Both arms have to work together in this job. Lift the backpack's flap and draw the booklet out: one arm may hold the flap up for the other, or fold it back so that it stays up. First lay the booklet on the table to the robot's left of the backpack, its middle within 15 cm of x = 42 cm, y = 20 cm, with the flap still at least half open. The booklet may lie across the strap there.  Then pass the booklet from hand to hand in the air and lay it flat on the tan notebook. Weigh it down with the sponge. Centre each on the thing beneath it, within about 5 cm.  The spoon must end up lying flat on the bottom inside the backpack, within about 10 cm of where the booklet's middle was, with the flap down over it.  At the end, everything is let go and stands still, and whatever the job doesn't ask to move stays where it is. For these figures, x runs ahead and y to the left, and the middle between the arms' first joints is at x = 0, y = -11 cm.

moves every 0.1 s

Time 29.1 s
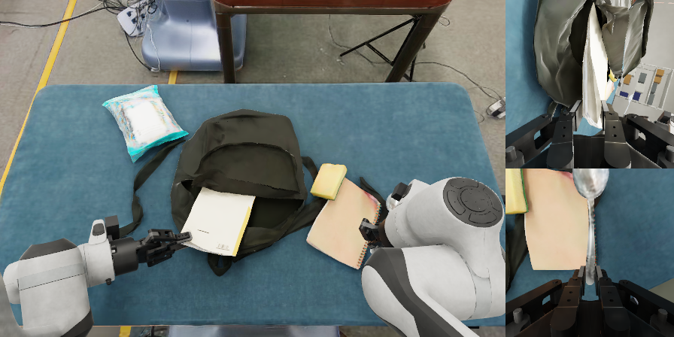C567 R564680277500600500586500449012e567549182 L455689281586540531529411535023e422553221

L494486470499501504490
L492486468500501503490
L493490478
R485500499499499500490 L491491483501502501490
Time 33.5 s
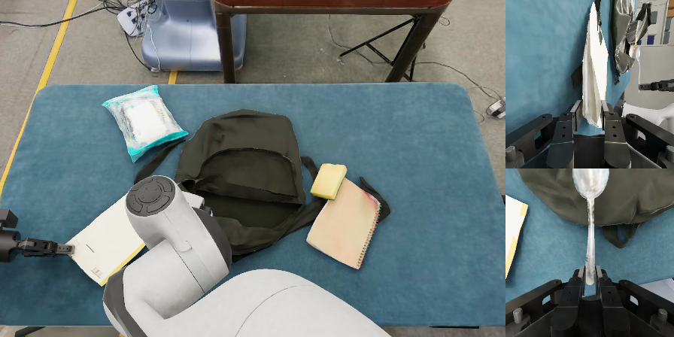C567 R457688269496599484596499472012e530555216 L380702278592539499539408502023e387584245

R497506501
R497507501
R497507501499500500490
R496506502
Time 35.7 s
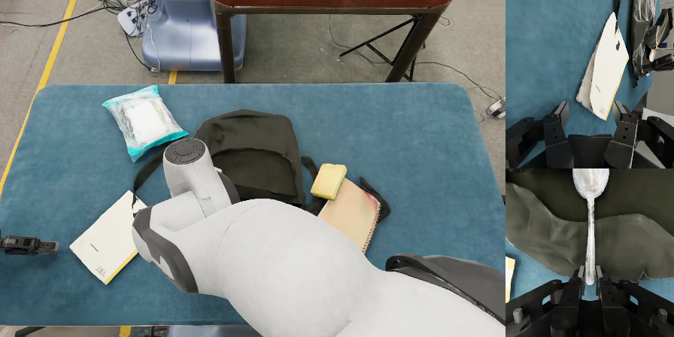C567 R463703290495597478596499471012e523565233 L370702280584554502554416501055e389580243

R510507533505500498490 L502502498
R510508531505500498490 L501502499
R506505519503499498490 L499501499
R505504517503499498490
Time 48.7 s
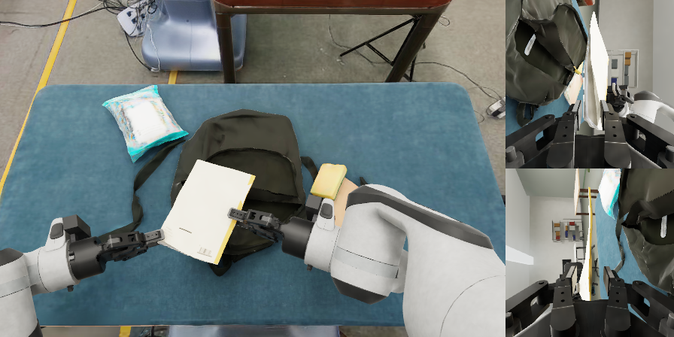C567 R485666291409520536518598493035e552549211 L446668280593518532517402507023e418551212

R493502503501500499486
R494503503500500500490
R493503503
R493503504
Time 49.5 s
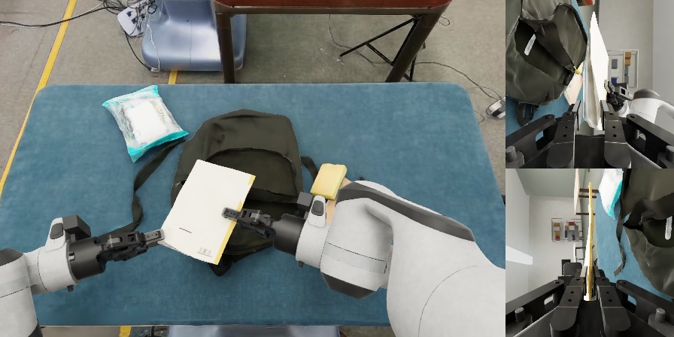C567 R481667293409520536519598493007e550550213 L446667280593518532516402506023e418551212

R500500500500500500492
R499500500500500500494
R499500500500500500494
R500500500500500500494
hold
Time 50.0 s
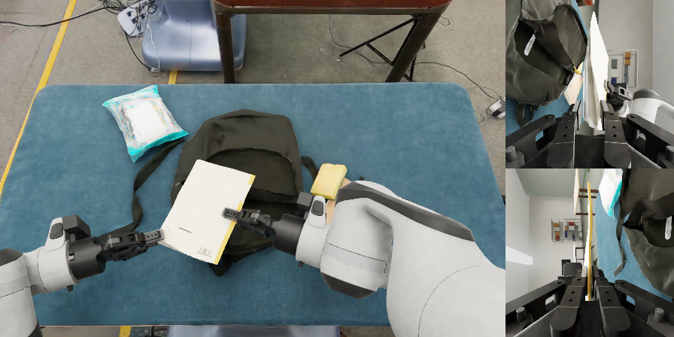C567 R481667293409520536519598493006e550550213 L446667280593518532516402506023e418551212

hold
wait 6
L500501500500500500514
hold
hold
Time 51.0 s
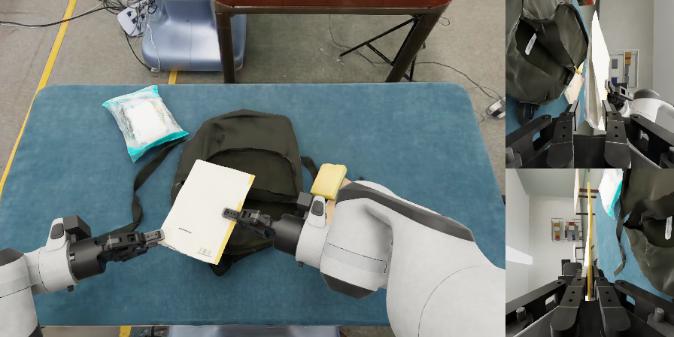C567 R481667293409520536519598494006e550550213 L446668280593518532517402507032e418551213

L500499500501500500496
L499498501501500500489
L500498501500500500489
hold
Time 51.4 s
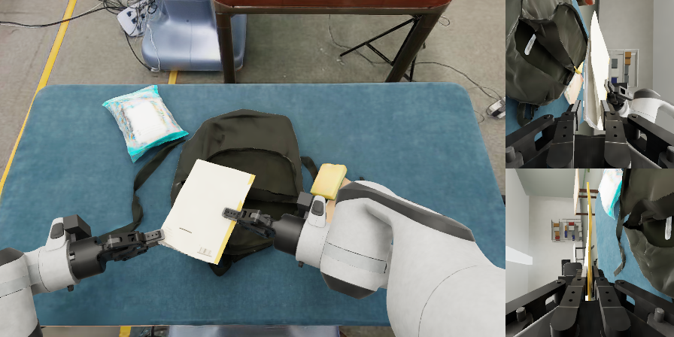C567 R481667293409520536519598493006e550550213 L446668280593518532517402506025e418551213

hold
hold
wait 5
L500500500500500500526
L500500500500500500526
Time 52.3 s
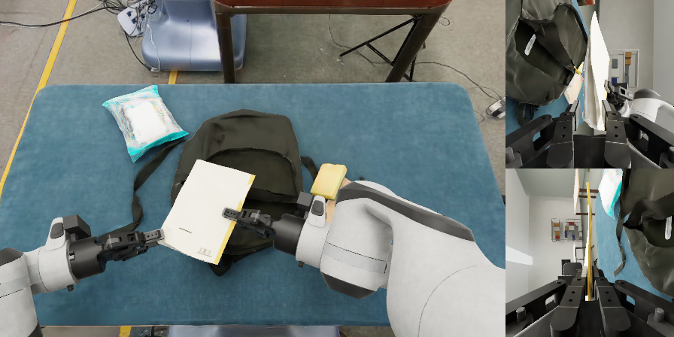C567 R481667293409520536519598493006e550550213 L446668280593518532517402507032e418551212

L500500500500500500523
L500500500500500500515
L500500500500500500507
hold
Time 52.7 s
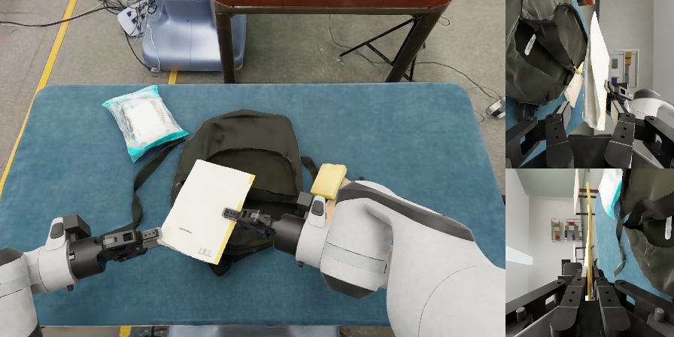C567 R481667293409520536519598493006e550550213 L446668280593518532517402507051e418551212

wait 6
L489498496
L477496493
R522503501500501500494 L472494496503503501500
R544506503500503500494 L477494501505507501500
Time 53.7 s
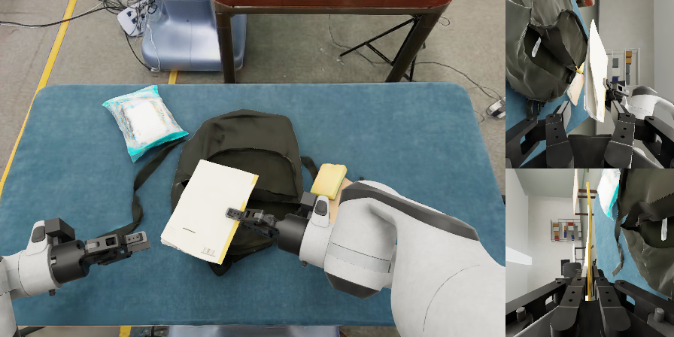C567 R487668293409521537519598493006e551550214 L438666279593519530519402504051e416551212

R558507504500504501494 L500501516508514503505
R553507502501503501494 L516506527511518504505
R548508502500502500494 L526508534512520505507
R551508504500503500494 L523506534513519505500
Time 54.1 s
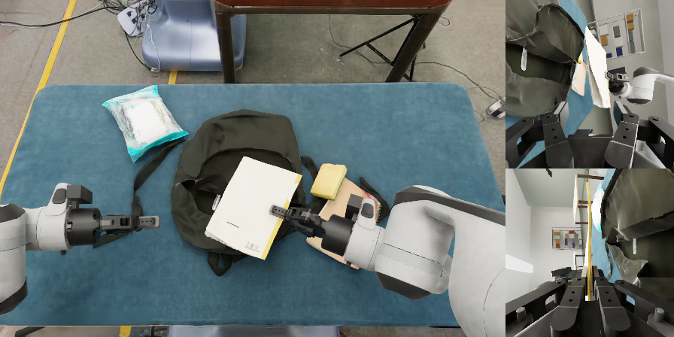C567 R510671295411520542518598492006e557551217 L445667290597523508524405482058e417555224

R552506504500503500494 L517507532513518505507
R551507504500503501494 L519507531512519505500
R550508504500503501494 L522508532512519505507
R551508504500503500494 L521508532513519505500
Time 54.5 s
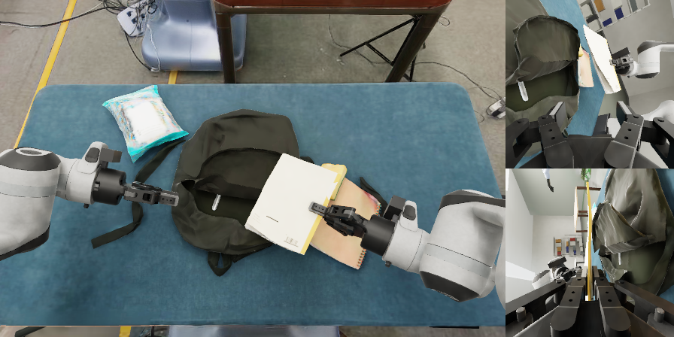C567 R532674297414519547517598490006e562553223 L453670303594532487523413457065e419561236

R551508504501503500494 L520507531513519505507
R551507504501503500494 L519507532512519505500
R550514500 L520508532512519506506
R548518496500501500494 L520509532512519506500
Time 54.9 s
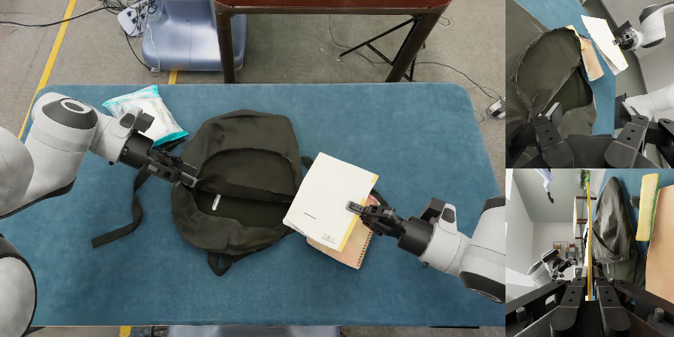C567 R553678299416519550517598490006e568558232 L462672317584544469516425436072e423568246

R542525489 L520508532512519505507
R538531484 L519508533512519505500
R527534485 L519508533512519505506
R519534490 L520507532512520506500
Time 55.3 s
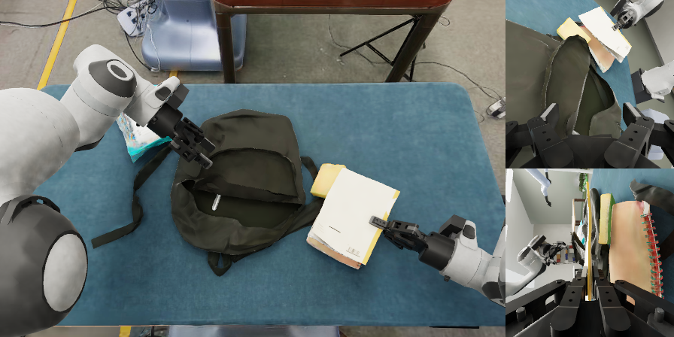C567 R568691293416519551516598490006e576569245 L471675331569558457501440420080e429577255

R507530497 L520507532512520506506
R501528501 L519508532512519506500
R500515503 L509506519506511503500
R500505502 L500503505500503501500
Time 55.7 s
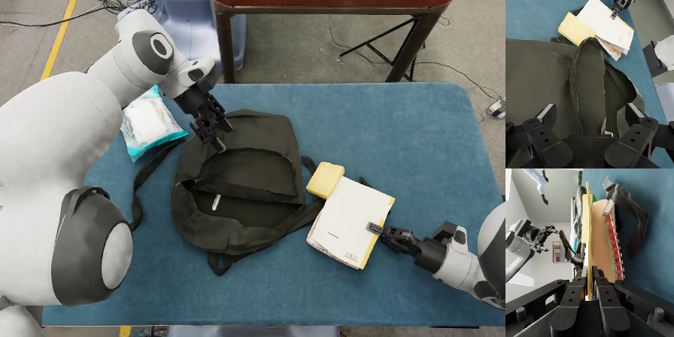C567 R569700292416519550516598490006e579577252 L479677341555569453488451414085e435586262

R501498502 L493501497
L496500499
L501500498
hold
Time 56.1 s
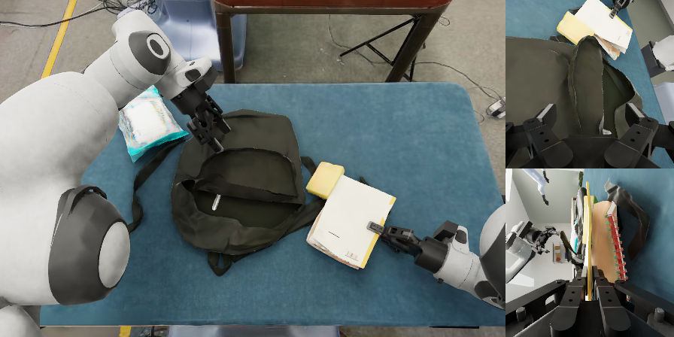C567 R569699292416519550516598490006e579577252 L477677341555568452488450414085e434586262

L498501500
hold
hold
hold
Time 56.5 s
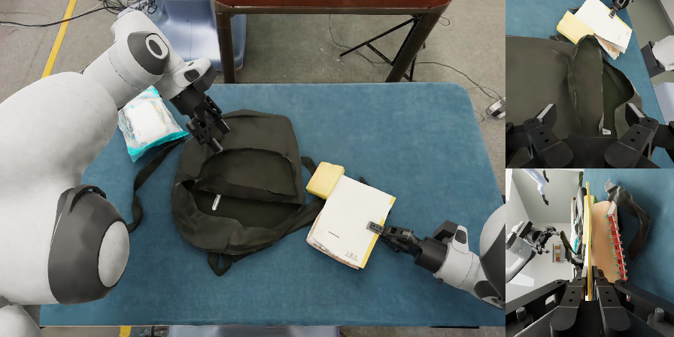C567 R569699292416519550516598490006e579576252 L477677341555568452488450414085e434586262

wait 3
R504501498 L499513491
R507502496 L497526482499500500500
R506502496500501500514 L495524474502500499493
R502501497500500500511 L494511472506500499493
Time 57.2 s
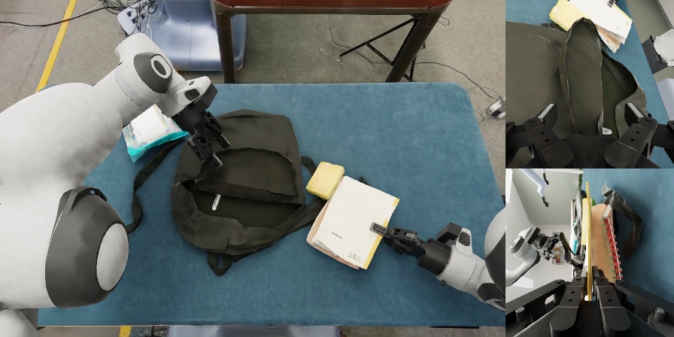C567 R571700291416519552516598490011e580576251 L475685333556568452487451414080e434582259

R501502498495499494520 L491489470513499499478
R503503497491499487511 L491482468517499498483
R505503496489499483510 L492486469519499497475
R505504493489500484500 L494493473518500497484
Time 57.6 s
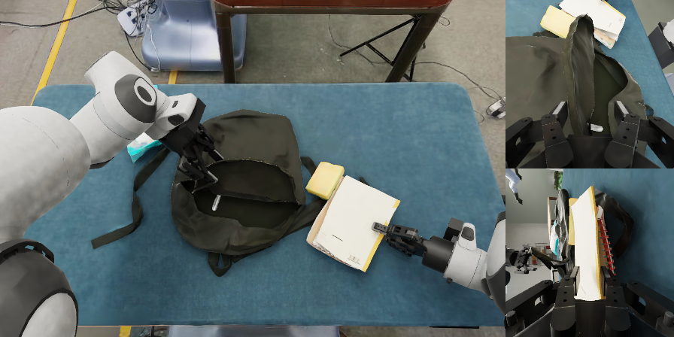C567 R572701291420537548532593481027e574569246 L472679323558575468486470406058e433565243

R515508487492500489500 L496500478518499497487
R521504484495500493500 L497501478519499497495
R521483486494500492511 L497501479519499497495
R514464491492499489511 L497502479519500497500
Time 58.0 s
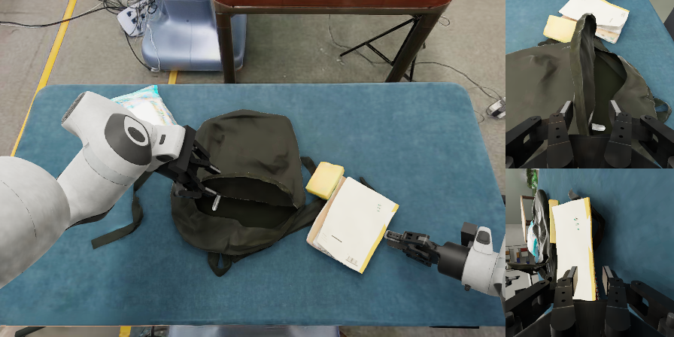C567 R581700285429555543547583471037e571562236 L471679314561579492486501401045e433555226

R492453510489499483522 L497504479519500497500
R480461520486499479514 L496506476518499497500
R468482532484498477520 L495509470517499497500
R466495540485498478512 L494511468517500497500
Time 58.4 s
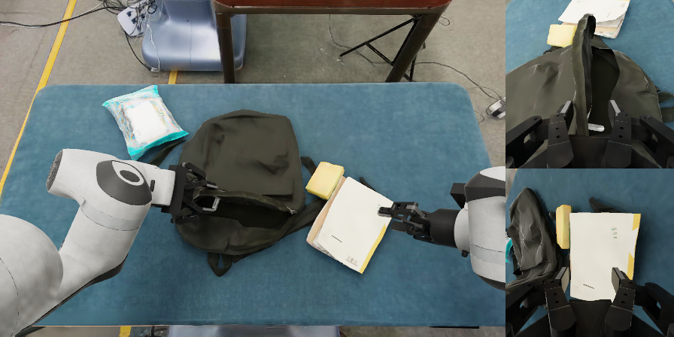C567 R572685296449581530570559460058e565549208 L470681304565575512486527405044e433551215

R468506541486498478515 L492510466511500499506
R469504542486499478509 L491506466505499500506
R469499543487499479514 L484486477502500500506
R472500541486499480508 L475470486
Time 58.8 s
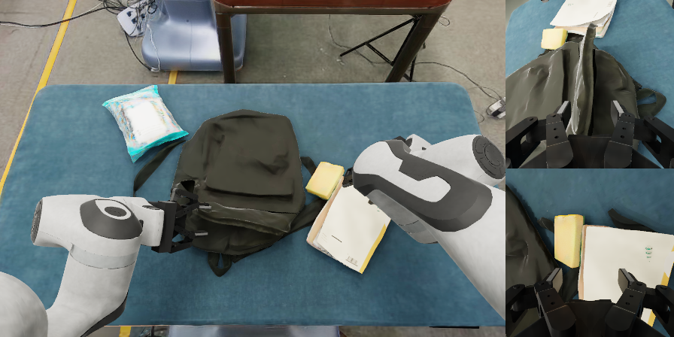C567 R557686313477596514585527455074e556551217 L465680293565574519487535407051e432548204

R485502526491500487507 L480476494
R484502526491499486507 L474483495
R480500531489499483507 L465487497
R479499528491500486505 L447478500
